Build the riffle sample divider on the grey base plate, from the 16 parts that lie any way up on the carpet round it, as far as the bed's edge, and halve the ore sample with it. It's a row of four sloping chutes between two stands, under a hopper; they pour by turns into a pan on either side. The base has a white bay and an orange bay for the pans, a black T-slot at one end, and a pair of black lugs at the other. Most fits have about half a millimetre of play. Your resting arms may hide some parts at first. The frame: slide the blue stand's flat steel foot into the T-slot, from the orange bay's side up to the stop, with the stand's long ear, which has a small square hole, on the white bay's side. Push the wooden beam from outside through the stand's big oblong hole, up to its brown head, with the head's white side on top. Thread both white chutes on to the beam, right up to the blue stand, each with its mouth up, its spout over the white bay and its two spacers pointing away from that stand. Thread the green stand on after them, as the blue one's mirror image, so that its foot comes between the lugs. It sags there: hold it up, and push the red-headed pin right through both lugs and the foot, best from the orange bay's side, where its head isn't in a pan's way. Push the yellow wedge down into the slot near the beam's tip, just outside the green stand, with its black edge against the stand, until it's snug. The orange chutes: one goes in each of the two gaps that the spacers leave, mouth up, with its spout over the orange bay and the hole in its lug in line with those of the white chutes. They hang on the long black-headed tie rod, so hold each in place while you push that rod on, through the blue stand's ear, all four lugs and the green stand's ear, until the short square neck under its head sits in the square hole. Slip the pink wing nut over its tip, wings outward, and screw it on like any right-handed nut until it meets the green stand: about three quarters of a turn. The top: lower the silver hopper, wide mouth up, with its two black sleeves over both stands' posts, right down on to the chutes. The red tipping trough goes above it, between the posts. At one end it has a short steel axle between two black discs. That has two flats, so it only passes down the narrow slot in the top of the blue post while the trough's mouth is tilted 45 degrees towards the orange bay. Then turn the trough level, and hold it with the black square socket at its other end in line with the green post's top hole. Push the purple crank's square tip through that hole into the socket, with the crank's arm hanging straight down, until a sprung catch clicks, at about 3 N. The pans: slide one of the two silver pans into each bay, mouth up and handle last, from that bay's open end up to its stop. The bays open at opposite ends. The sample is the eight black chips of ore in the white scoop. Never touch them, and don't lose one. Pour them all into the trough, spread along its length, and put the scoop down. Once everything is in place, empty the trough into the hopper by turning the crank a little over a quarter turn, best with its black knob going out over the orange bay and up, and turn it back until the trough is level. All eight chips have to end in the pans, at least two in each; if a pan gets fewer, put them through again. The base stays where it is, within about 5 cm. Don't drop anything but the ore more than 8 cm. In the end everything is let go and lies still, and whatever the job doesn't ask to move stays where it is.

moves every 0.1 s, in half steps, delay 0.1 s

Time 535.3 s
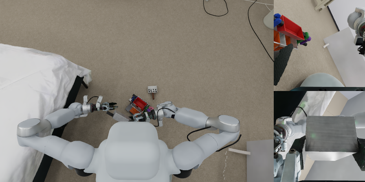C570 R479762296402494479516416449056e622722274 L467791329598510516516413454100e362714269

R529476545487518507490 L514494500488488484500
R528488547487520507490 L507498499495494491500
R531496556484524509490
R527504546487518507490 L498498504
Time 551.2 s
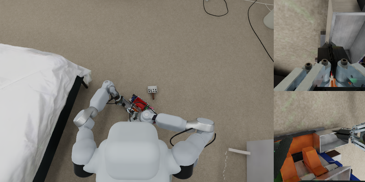C570 R484838321457587525436451559100e601751278 L473866343538587468564500577003e417761291

L512500492
L510500490
L506500494
hold
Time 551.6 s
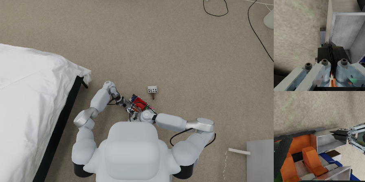C570 R484838321457587525436451559100e601751278 L475866342538587468564500577003e417762290

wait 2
L504500493
L509500489
L513500488
L515500486
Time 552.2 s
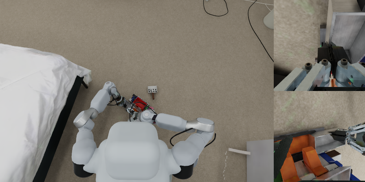C570 R484838321457587525436451559100e601751278 L476866340538587468564500577003e417762289

L515500486
L515502486
L509502492
L507500493
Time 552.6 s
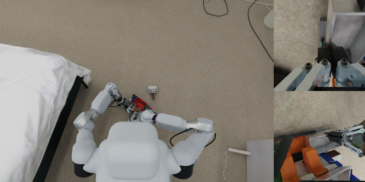C570 R484838321457587525436451559100e601751278 L479866338538587468564500577003e417763287

L509500492
L510500490
L510500490
L510502490
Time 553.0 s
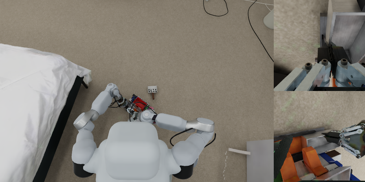C570 R484838321457587525436451559100e601751278 L481866337538587468564500577003e417764287

L509502492
L504500496
hold
hold
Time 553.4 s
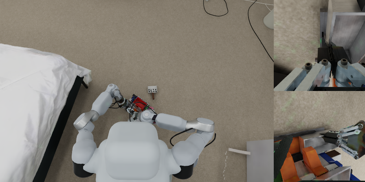C570 R484838321457587525436451559100e601751278 L482866336538587468564500577003e417764286

hold
L500500497500500500526
L500500497500500500526
L499502499500500500520
L497502500500498500506
hold
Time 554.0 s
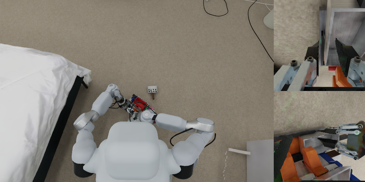C570 R484838321457587525436451559100e601751278 L482866336539587468564499577027e417764286

hold
hold
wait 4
L490480507
L481458515
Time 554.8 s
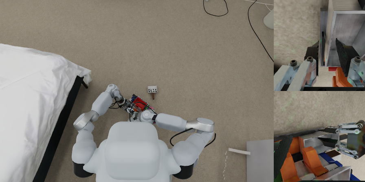C570 R484838321457587525436451559100e601751278 L481865336539586468564500577027e415764286

L472452526503500500473
L475454532504500499473
L478474529506498500483
L481492529508496500500
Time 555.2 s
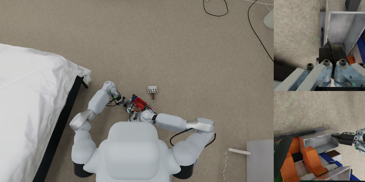C570 R484838321457587525436451559100e601751278 L476857341539587471563498578000e411762286

L481500526508494500500
L478500526508494500500
L480500525510496499500e493504487
L480500525510496499500e493506487
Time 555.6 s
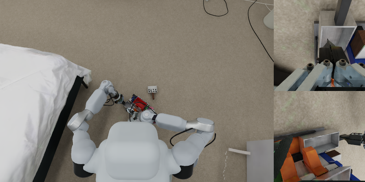C570 R484838321457587525436451559100e601751278 L472857347540589478560492580000e408761285

L482502525508494500500
L481500526508494500500
L481500526510496499500
L477502525508496500500
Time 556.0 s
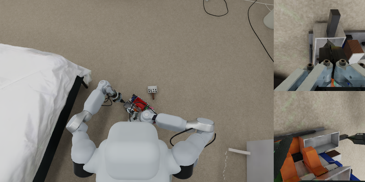C570 R484838321457587525436451559100e601751278 L468857353542590486556486581000e407761283

L478502523508496500500
L480500525508494500500
L478502523508494500500
L481502526510496499500
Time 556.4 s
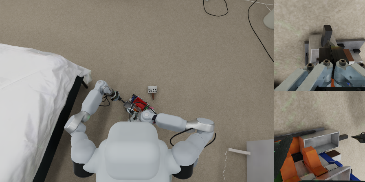C570 R484838321457587525436451559100e601751278 L464857358542590494553481583000e405761282

L485510519507498499500
L488518511
L491518505501498501500
L496516504
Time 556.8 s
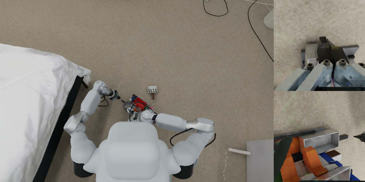C570 R484838321457587525436451559100e601751278 L462859361543590498552477583000e404761282

L499516499
L499518496
L500518497
L500518497
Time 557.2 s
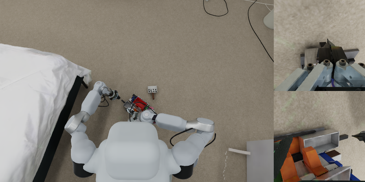C570 R484838321457587525436451559100e601751278 L462862361543590498551477583000e405761282

L500512497
L499506499
hold
hold
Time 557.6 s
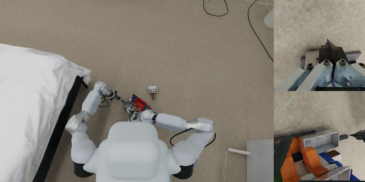C570 R484838321457587525436451559100e601751278 L462863361543590498551477583000e406762283

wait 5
L506500494
L513500490
L519500485
L519502482
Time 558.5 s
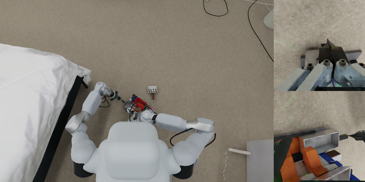C570 R484838321457587525436451559100e601751278 L464863360543590498551477583000e406762282

L519502482
L517500483
L515500486
L507500490
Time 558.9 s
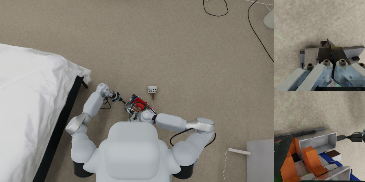C570 R484838321457587525436451559100e601751278 L468863358543590498551477583000e406763280

L504502490
L507502487
L510500485
L510500488
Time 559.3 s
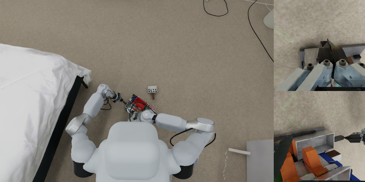C570 R484838321457587525436451559100e601751278 L469863356543590498551477583000e406764279

L506500492
L500502494
L499502496
L499502496
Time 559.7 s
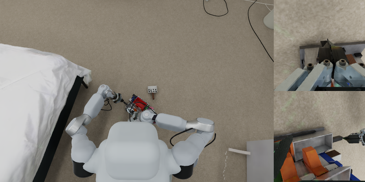C570 R484838321457587525436451559100e601751278 L470863355543590498551477583000e406764279

hold
hold
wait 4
L506500494
L512500486
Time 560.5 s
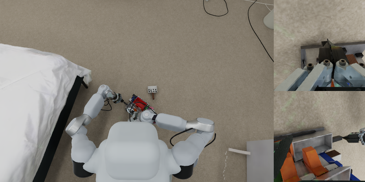C570 R484838321457587525436451559100e601751278 L470864355543590498551477583000e406764278

L522500479
L525500479
L517498486
L517498489
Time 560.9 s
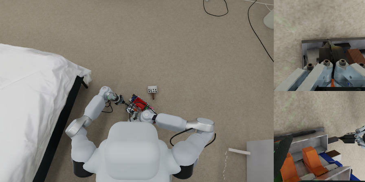C570 R484838321457587525436451559100e601751278 L473864351542590498552478583000e406765276

L516500491
L516500488
L513500490
L513498493
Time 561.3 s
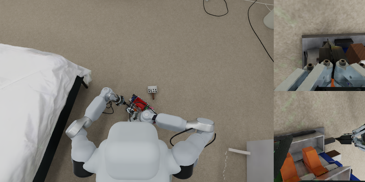C570 R484838321457587525436451559100e601751278 L476864349542591498552478583000e406766275

L511498495
L513500493
L514500492
L511500495
